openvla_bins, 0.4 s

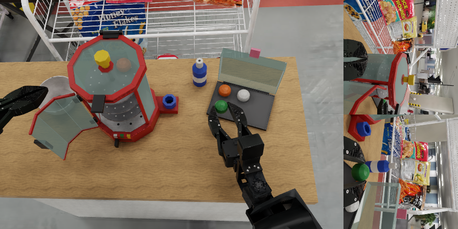R 134 -19 847, -21 -78 59, 97 -24 3, 36. L -314 -56 764, 80 -47 38, 60 68 -42, 0. Camera 851, -9 -43 -90

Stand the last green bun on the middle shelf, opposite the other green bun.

51 149 101 133 125 120 72 127 186 174 142 157 176 0
